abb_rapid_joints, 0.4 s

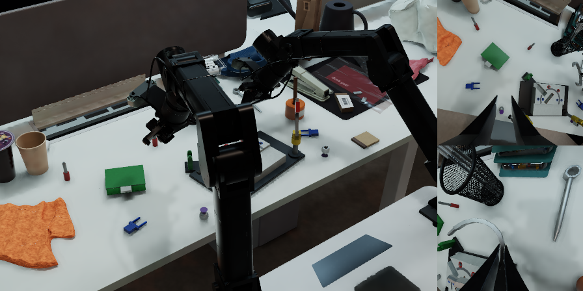R joints 15 134 116 -40 -16 12, 550 -108 70, 40 41 -82, 19 -91 -36, 7. L joints -16 93 89 -56 -10 -33, 398 222 188, 48 3 -88, 31 -94 14, 23. Camera -506 682 918, 67 -44 -60, -56 -83 0
T_ROB_R: MoveAbsJ [14.8,133.7,116.2,-40.0,-16.5,12.4], vmax, fine, tool0;
T_ROB_R: g_MoveTo 7.2;
T_ROB_L: MoveAbsJ [-16.2,93.3,89.0,-56.3,-9.9,-32.7], vmax, fine, tool0;
T_ROB_L: g_MoveTo 22.5;

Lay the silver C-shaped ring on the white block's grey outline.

T_ROB_R: MoveAbsJ [12.0,139.1,127.3,-54.5,-57.9,18.4], vmax, fine, tool0;
T_ROB_R: g_MoveTo 0.0;
T_ROB_L: MoveAbsJ [-18.7,87.2,79.7,-35.7,-1.6,-72.1], vmax, fine, tool0;
T_ROB_L: g_MoveTo 21.6;
